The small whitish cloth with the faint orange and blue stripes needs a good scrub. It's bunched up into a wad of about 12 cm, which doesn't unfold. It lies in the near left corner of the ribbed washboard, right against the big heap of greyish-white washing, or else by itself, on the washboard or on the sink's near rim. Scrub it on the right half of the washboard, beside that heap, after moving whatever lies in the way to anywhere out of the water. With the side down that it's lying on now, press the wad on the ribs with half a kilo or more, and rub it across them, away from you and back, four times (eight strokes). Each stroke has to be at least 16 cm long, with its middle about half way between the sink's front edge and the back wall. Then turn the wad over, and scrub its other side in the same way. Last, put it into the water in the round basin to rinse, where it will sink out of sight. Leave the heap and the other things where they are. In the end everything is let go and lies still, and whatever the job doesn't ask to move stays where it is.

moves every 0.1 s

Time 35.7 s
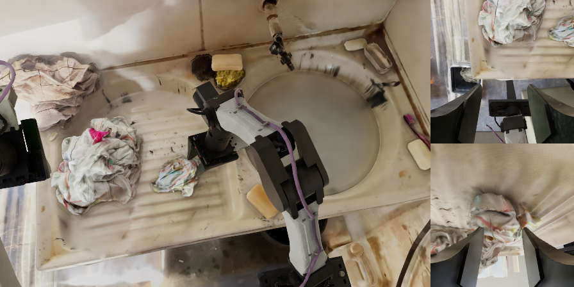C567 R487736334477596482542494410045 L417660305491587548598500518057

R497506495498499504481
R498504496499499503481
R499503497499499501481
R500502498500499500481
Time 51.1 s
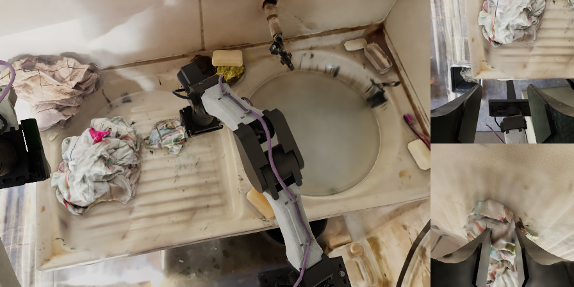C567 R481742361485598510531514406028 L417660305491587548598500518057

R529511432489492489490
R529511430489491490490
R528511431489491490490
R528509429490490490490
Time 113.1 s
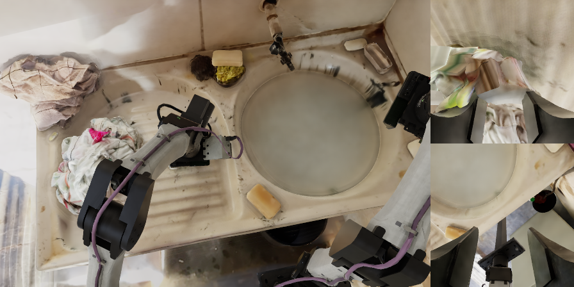C567 R594665327522590539587500451061 L475741343500598521505521402041

L508516420485500502490
L508514420485500502490
L507515422485500502490
L504516434485500502490
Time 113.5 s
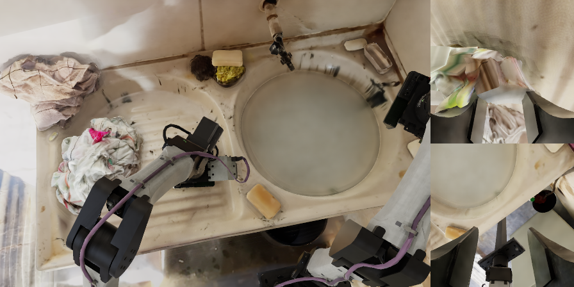C567 R594665327522590539587500451061 L478739330500598521504521402041

L501517439485500502490
L500517442485500502490
L500516442485500502490
L500515444485501502490
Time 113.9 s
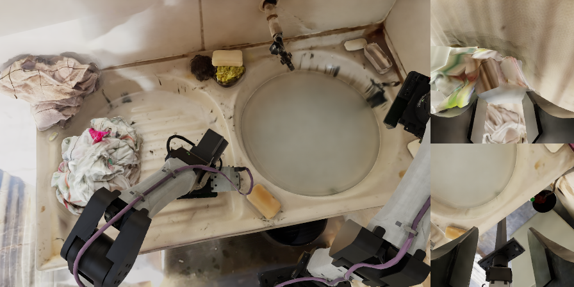C567 R594665327522590539587500451061 L480739322500598521505521402041

L498516447485501502490
L497517450485501502490
L497517452485501502490
L497516453485501502490
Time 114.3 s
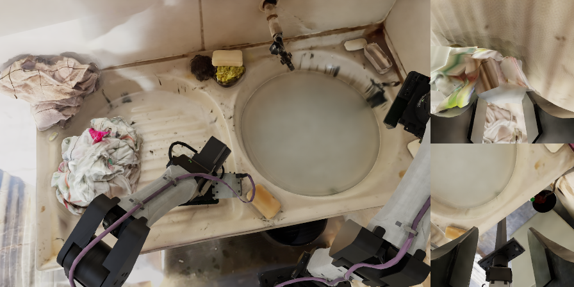C567 R594665327522590539587500451061 L480738318499598521505521402041

L497516452485501502490
L497516452485501502490
L497516456485501502490
L496517459485501502490
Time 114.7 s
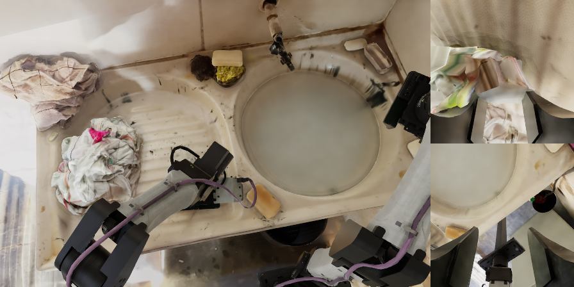C567 R594665327522590539587500451061 L481738316499598521505521402041

L495518460485501502490
L494517461485501502490
L494517461485502502490
L494517462485502502490
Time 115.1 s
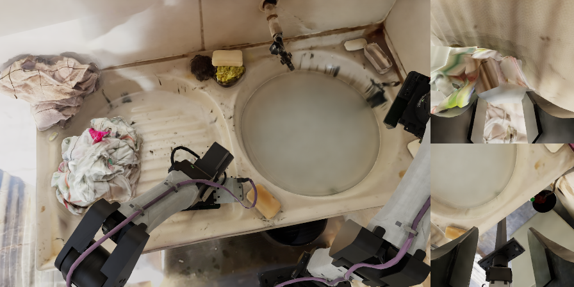C567 R594665327522590539587500451061 L481738315499598521506521402041

L494517462485502502490
L494517462485502502490
L494517462485502502490
L494517462485502502490
L494517462485502502490
L495512466486502502490
L495506470487502502490
L498492479491502501490
L500477488494501500490
L507459498497503498490
L514442510502504495490
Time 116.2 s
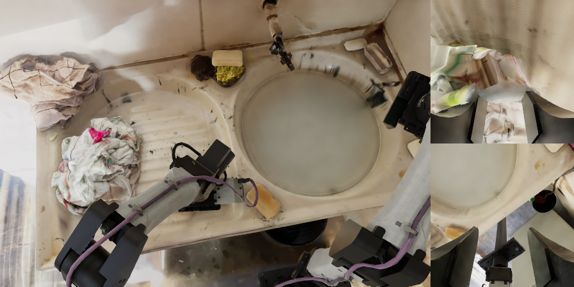C567 R594665327522590539587500451061 L481734313499599513505514401040

L524430523507508492490
L532422533511510490490
L524437527511509492490
L525450524512510494490
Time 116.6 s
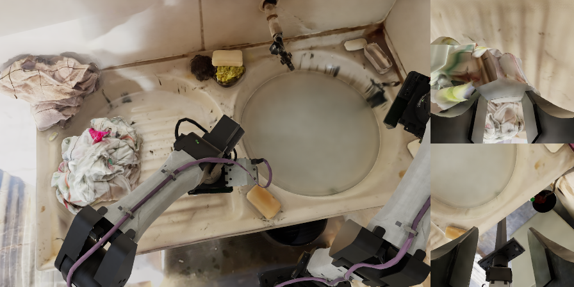C567 R594665327522590539587500451061 L490719319509598516503516401040

L525462521511511496490
L532460526512513495490
L541465535515513494490
L543474537516512494490
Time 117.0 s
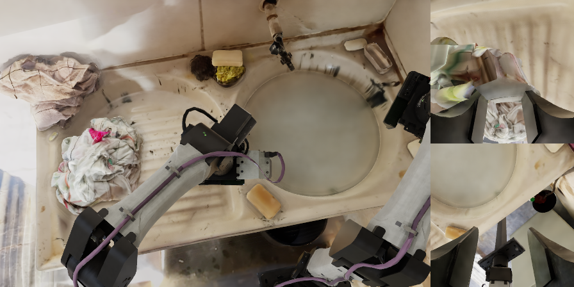C567 R594665327522590539587500451061 L499711324516597519496520402040

L543481537516512496490
L534483532515510496490
L536481536517509495490
L540479539519509494490
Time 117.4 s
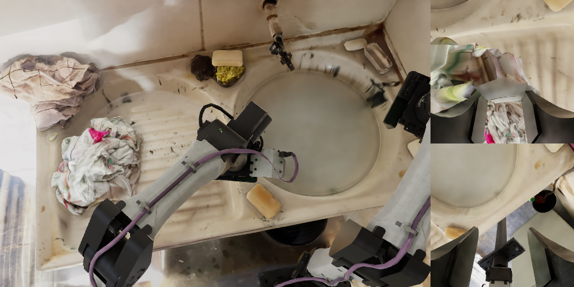C567 R594665327522590539587500451061 L507712327518596520489522403040

L549477547522510492490
L543478543521509492490
L544477544522509492490
L545476546523509491490
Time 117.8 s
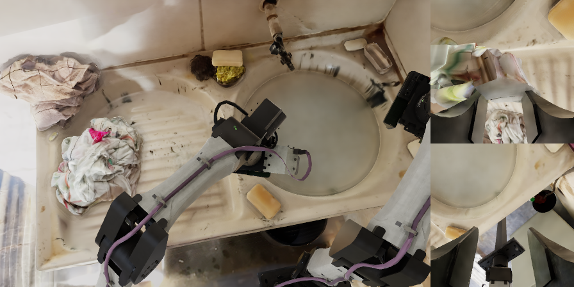C567 R594665327522590539587500451061 L516713333523594524484528405040

L553474551524509490490
L545474545523508491490
L546477544523508491490
L546480544523508491490
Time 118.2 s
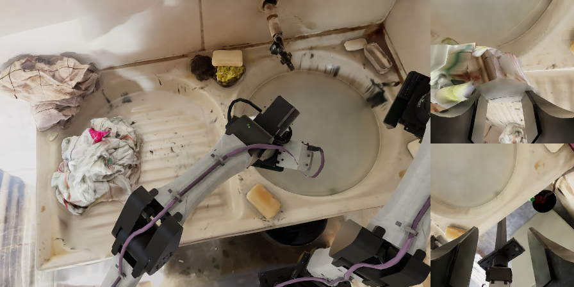C567 R594665327522590539587500451061 L526715339528591529479535409040

L552482549524508490490
L544479543522506491490
L542483541522506491490
L543485541522506491490
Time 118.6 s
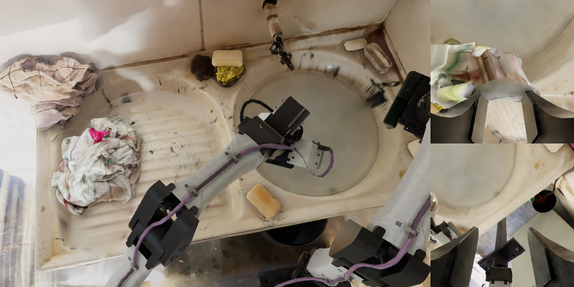C567 R594665327522590539587500451061 L535721344533589532476540412040

L548489545523506490490
L548497544523505490490
L544502541522505491490
L539499538521504491490
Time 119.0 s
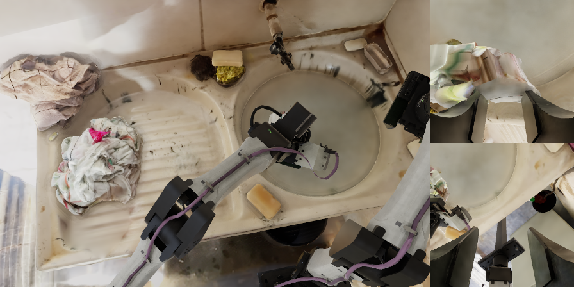C567 R594665327522590539587500451061 L543732349536587534473544414040

L535499537520503491490
L532499536520502491490
L530496534519502491490
L528500532518502492490
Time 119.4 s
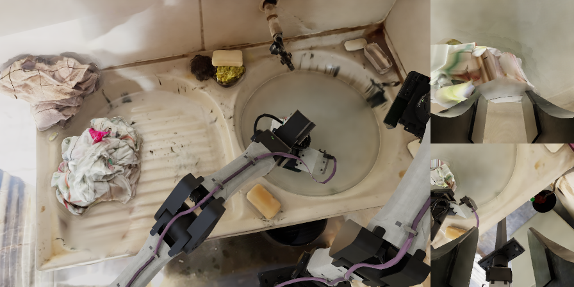C567 R594665327522590539587500451061 L546744351537586534472545415040

L527505530517502492490
L526499529517501492490
L525497528517501492490
L525495528517501493490
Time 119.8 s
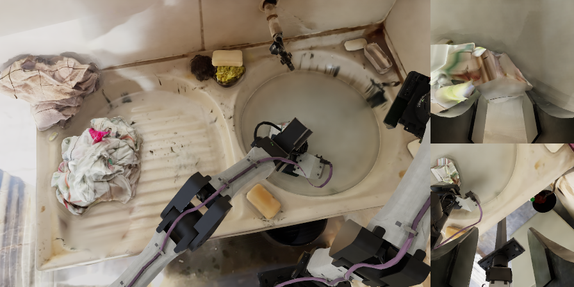C567 R594665327522590539587500451061 L546754352536587534472545415040

L525485528517501492533
L524479526516501493533
L523471526517501493525
L522467526516501493500
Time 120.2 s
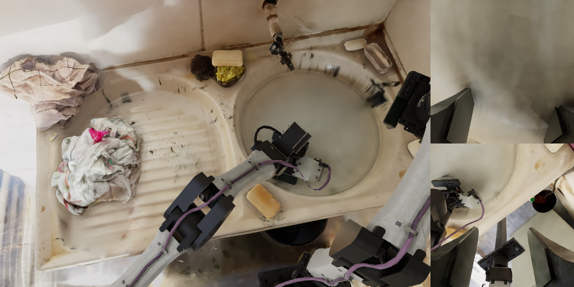C567 R594665327522590539587500451061 L547759352537587534472545415072

L522464527517501492500
L522464527517501492500
L520467525515501493500
L515465519513500494500
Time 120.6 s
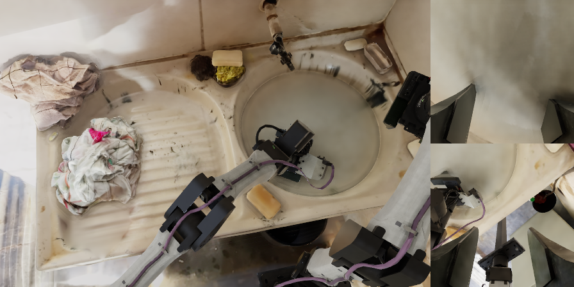C567 R594665327522590539587500451061 L550755355540583539472551419072

L508465514510500495500
L499459504507499497500
L493447498505499497500
L489427493505499496500
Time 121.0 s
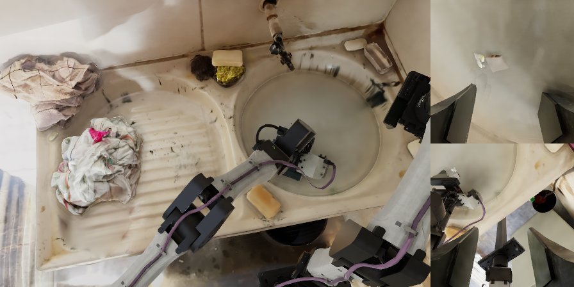C567 R594665327522590539587500451061 L550751354540582541472554421072

L488410491505499495500
L491425494505499496500
L489436491503499498500
L484452487
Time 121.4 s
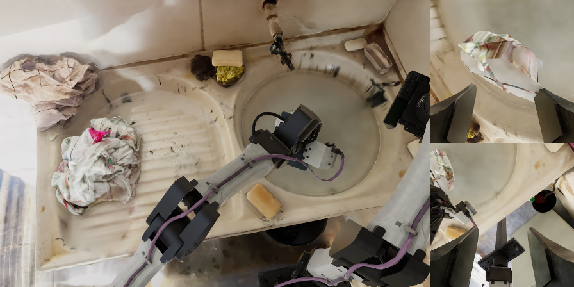C567 R594665327522590539587500451061 L550728354545576546476560424072

L481468483498500503500
L482472484498500503500
L487476489
L490481492
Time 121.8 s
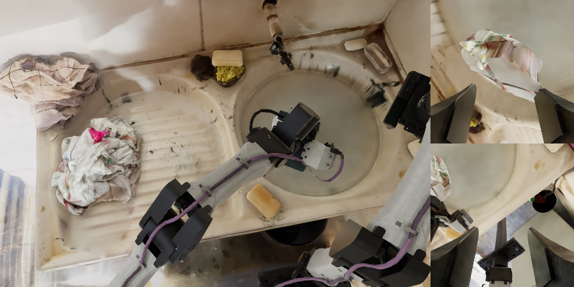C567 R594665327522590539587500451061 L547723352544578545474558423072

L492485494
L493486494
L493486495
L493485495
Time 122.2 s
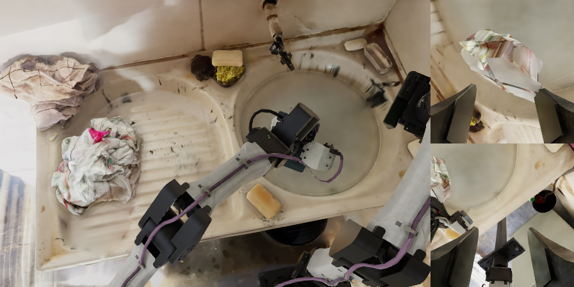C567 R594665327522590539587500451061 L546723351543579544473558423072

L495485496
L497488499
L499494500
L499502500
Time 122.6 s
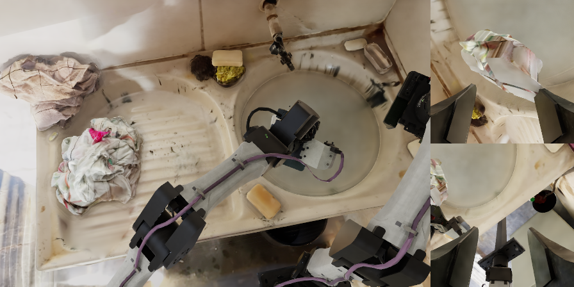C567 R594665327522590539587500451061 L545718350544578545474559424072

L499506500
L499505500
L500504500
L500504500
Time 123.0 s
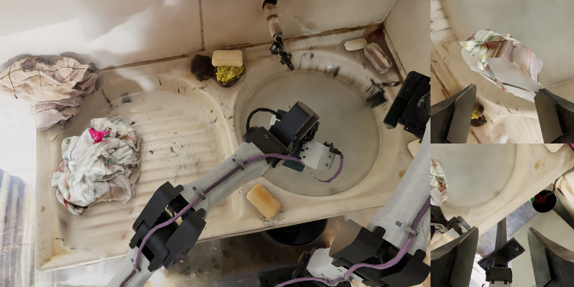C567 R594665327522590539587500451061 L545719350543578545474559423072

L500503501
L500502501
L501503501
L501503501
L500502501
L500502501
L500502501
L501502500
L501502501
L500502501
L501502501
L502507502
L504512503
L509525507500500499500
L513538511
L517549514501500498500
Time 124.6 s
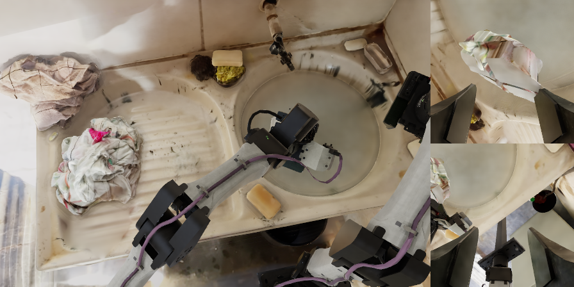C567 R594665327522590539587500451061 L546725351543579544473558423072

L520550515
L521538516503500496500
L523526517504500494500
L523517516505500494500
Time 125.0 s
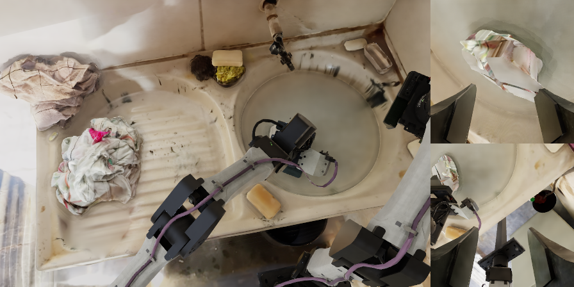C567 R594665327522590539587500451061 L548741353541580543472556422072

L521513515505500494500
L519513512504500495500
L515513509503500496500
L514512508503500496500
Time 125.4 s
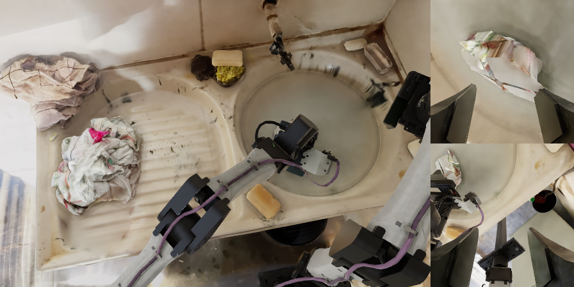C567 R594665327522590539587500451061 L551745356543579544473558423072

L512510507502500496500
L513509508503500496500
L513508508503500496500
L513509507502500496500
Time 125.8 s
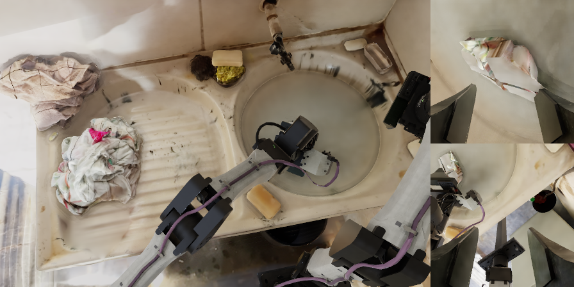C567 R594665327522590539587500451061 L552747357544578545474559423072

L512509506502500497500
L510506505496489490500
L509504504489479483500
L508502503481464474500
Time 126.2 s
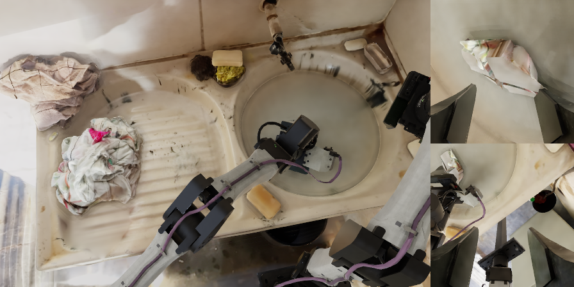C567 R594665327522590539587500451061 L555748358545576547486558419072

L506504501473454468500
L501509498466447464500
L498514495461443462500
L493518495458440461500
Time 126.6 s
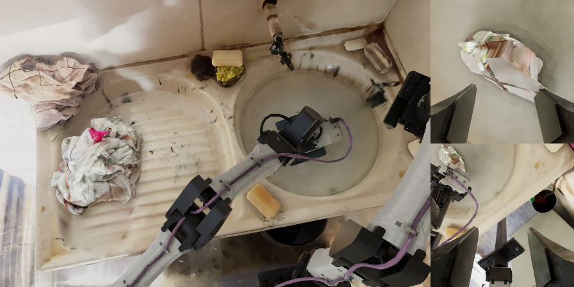C567 R594665327522590539587500451061 L558745358547573550542531415072

L492518496457438459500
L495516495456438458500
L499514495457438457500
L501513493457439456500
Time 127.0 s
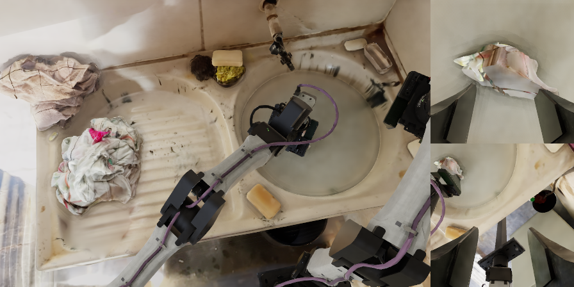C567 R594665327522590539587500451061 L555747359544575550587480454072

L502513492457439456500
L505504495461440456500
L510484504467441455500
L513470509474447458500
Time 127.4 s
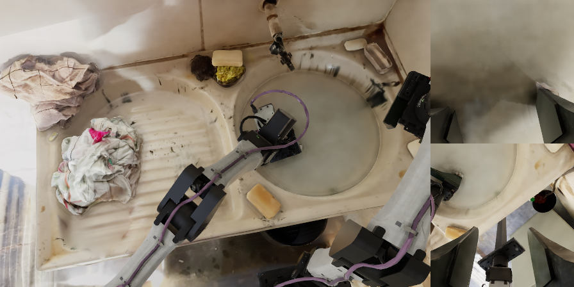C567 R594665327522590539587500451061 L552760353537582543584451522072

L515460514479453460500
L515456516488467469500
L513459515494480477500
L510464513498489484500
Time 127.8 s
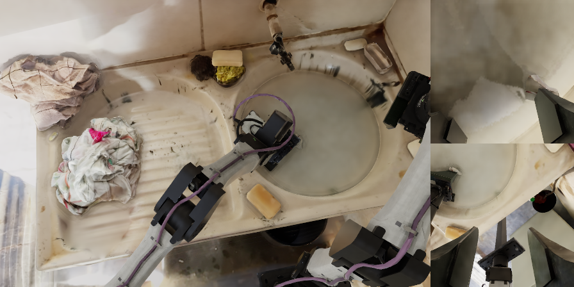C567 R594665327522590539587500451061 L554757355539580545561441553072

L507468510500494488500
L506471508500497490500
L505471508501498491500
L505473508502499493500
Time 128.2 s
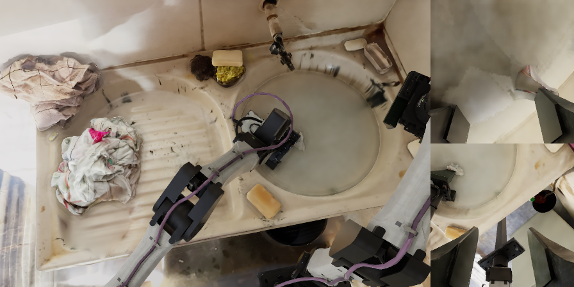C567 R594665327522590539587500451061 L555754356542579545555438556072

L504480506502500495500
L503490502
L501501499
L499507497
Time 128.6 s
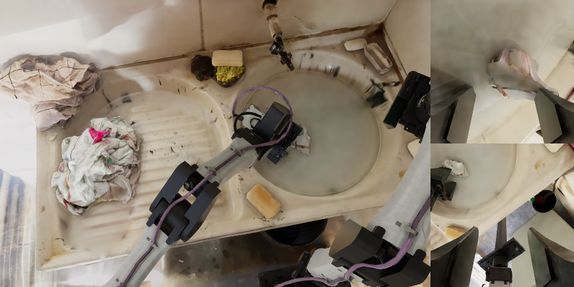C567 R594665327522590539587500451061 L556748358546575547552434555072

L499508497
L498508498
L498508498
L499507498
L499507498
L498507498
L499507498
L499507498
L499506498
L499506498
L499506498
L499506498
L499506498
L499506498
L499506498
L499505499
L498505499499500501492
L499505499499500501492
L499505499499500501484
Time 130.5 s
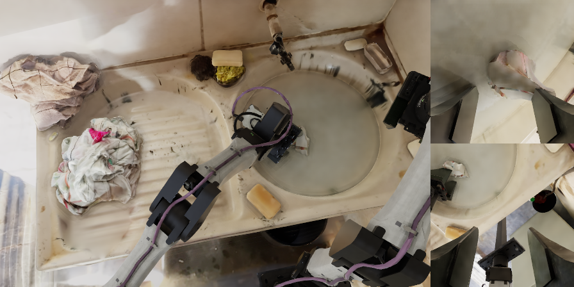C567 R594665327522590539587500451061 L556748358546576547552435555062

L499504499500500501484
L499503500500500500484
L500500501500500500484
L500499501500500500484
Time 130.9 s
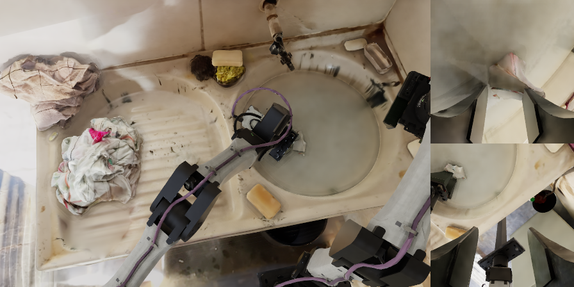C567 R594665327522590539587500451061 L556749357545576546552435555038

L500500501500500500484
L501499501501500500484
L501498501501500500484
L501498501501500500485
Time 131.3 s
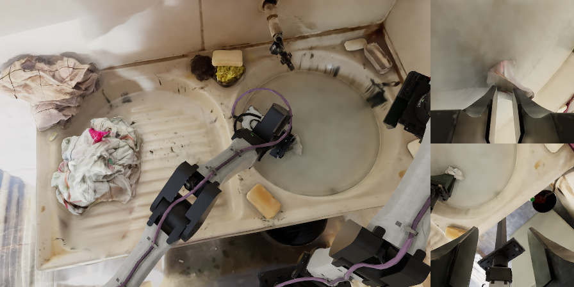C567 R594665327522590539587500451061 L556750357545577546553436556015

L501498501501500500488
L501498501500500499491
L501498501500500499495
L501498501
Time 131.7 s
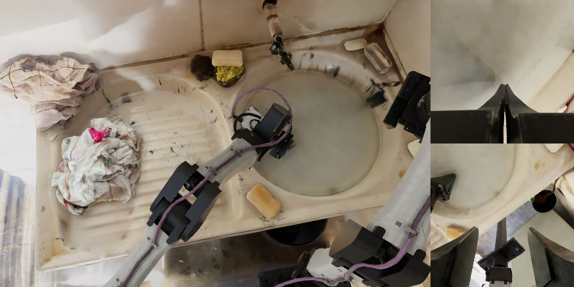C567 R594665327522590539587500451061 L556750357545577546553436556000

L501498501
L501498501
L501498501
L501498501
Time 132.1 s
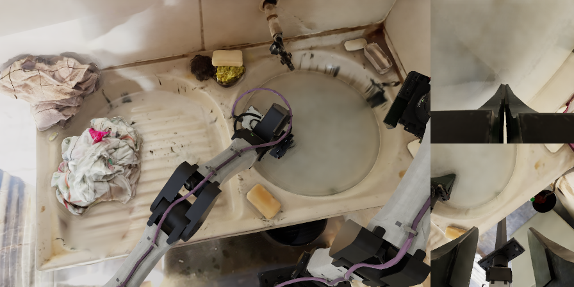C567 R594665327522590539587500451061 L556749357545576546553436556000

hold
hold
hold
hold
L499493499500500500515
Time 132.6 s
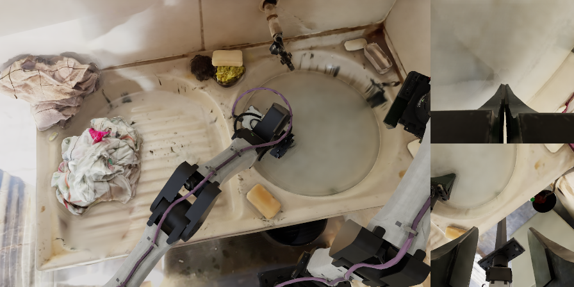C567 R594665327522590539587500451061 L556749357545576546552435555000

L499487499500500500515
L497472497500500500535
L495456494500500500523
L489436489500500500539
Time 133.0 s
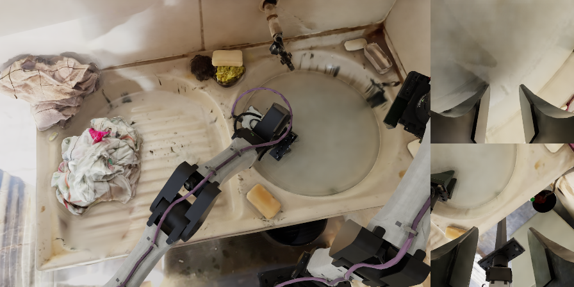C567 R594665327522590539587500451061 L555748357544577545553436556041

L485416485501500499526
L487428487501500499540
L482433483501500500526
L475444476498500502516
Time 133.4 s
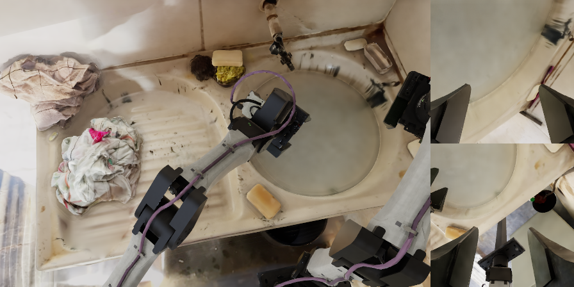C567 R594665327522590539587500451061 L554725355548573549550432553086

L469453469495500504500
L469449471496500503500
L474453478
L477464481
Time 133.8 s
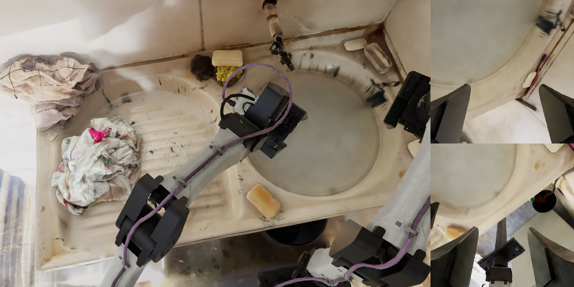C567 R594665327522590539587500451061 L549711350547574549551432554086

L482482485497500502500
L485495486496500503500
L487499488496500503500
L488497489497500502500
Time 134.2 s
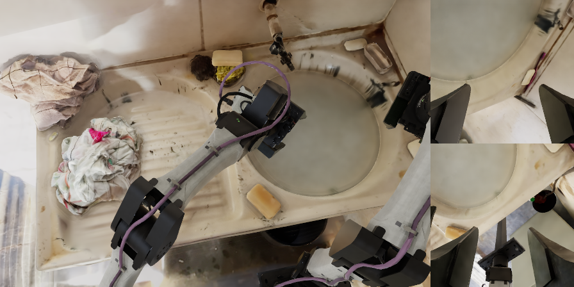C567 R594665327522590539587500451061 L547709349546575548551433554086

L489495490
L489495490
L491491493
L494489497
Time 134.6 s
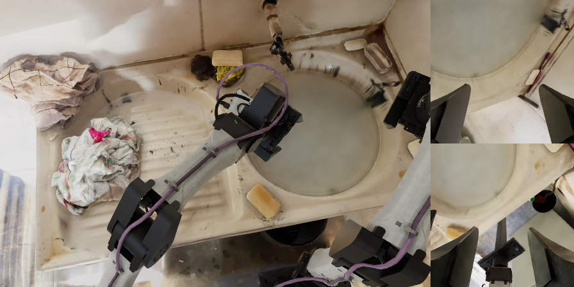C567 R594665327522590539587500451061 L545709347545576547552435556086

L497492499
L499499499
L500505498
L501506498
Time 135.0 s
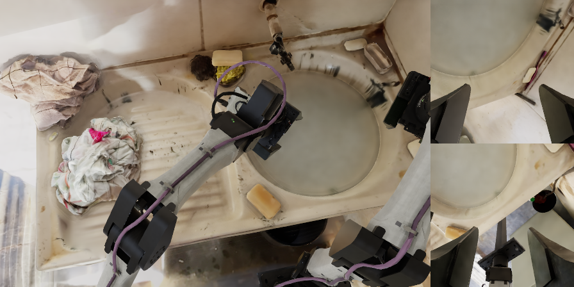C567 R594665327522590539587500451061 L544707347545576547551435556086

L501504499
L501503500
L501502500
L501502500
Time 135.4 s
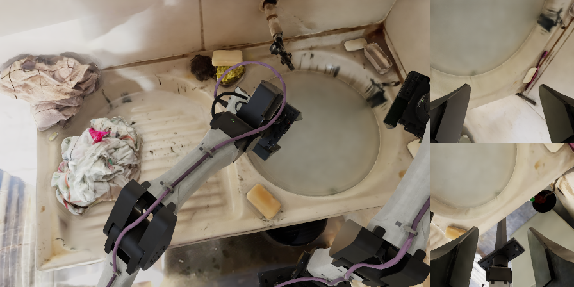C567 R594665327522590539587500451061 L544707347545576547551435556086

L501502500
L501502500
L501502500
L501502500
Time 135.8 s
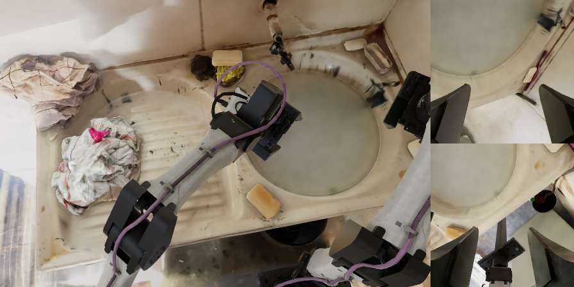C567 R594665327522590539587500451061 L544707347545576547552435556086

L501502500
L501502500
L501502500
L501502500
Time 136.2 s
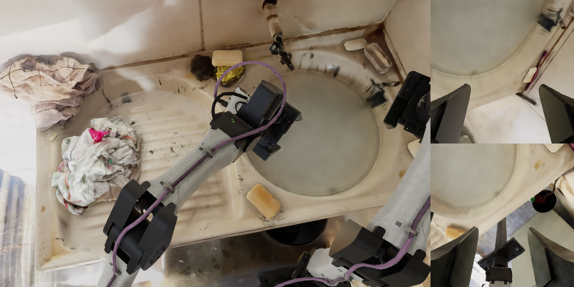C567 R594665327522590539587500451061 L544707347545576547552435556086

hold
hold
hold
hold
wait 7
done
